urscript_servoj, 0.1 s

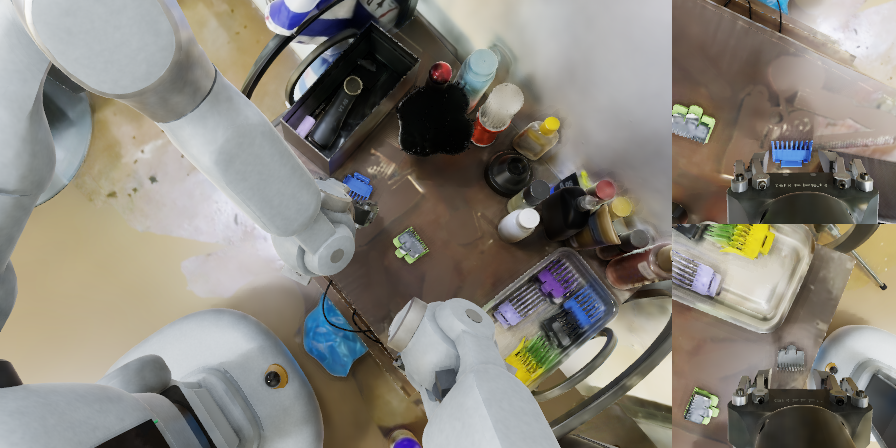R joints -124 -77 67 106 -121 26 36, 398 -79 59, 0 0 -100, -91 -41 0, 51. L joints 128 75 -58 -113 -13 28 38, 456 168 28, 36 19 -91, -47 88 0, 61. Camera 306 -6 962, 11 15 -98, 82 -57 0
servoj([-2.1719, -1.3451, 1.1706, 1.8575, -2.1116, 0.4516, 0.6312]) # right
rq_move(128) # right
servoj([2.2333, 1.3166, -1.0052, -1.9803, -0.2342, 0.4824, 0.6568]) # left
rq_move(102) # left

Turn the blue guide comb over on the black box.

rq_move(132) # right
servoj([2.2524, 1.3152, -1.0010, -1.9642, -0.2278, 0.4847, 0.6473]) # left
rq_move(100) # left
